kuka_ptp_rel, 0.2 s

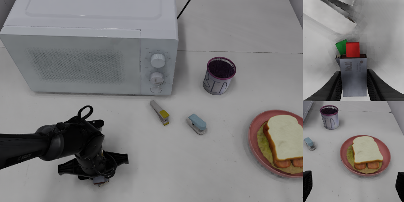R joints 2 -1 -30 -6 64 3, 109 -325 253, 85 -5 -52, -4 -100 3, 100. L joints -39 106 -50 0 40 -47, 232 132 28, 0 1 -100, 19 -98 0, 30. Camera 5 6 708, 56 -1 -83, 1 -100 2

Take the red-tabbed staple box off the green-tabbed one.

L: PTP_REL {A1 -1.38, A2 -1.70, A3 -0.84, A4 0.07, A5 2.35, A6 4.96}
L: GRIP(19.7)
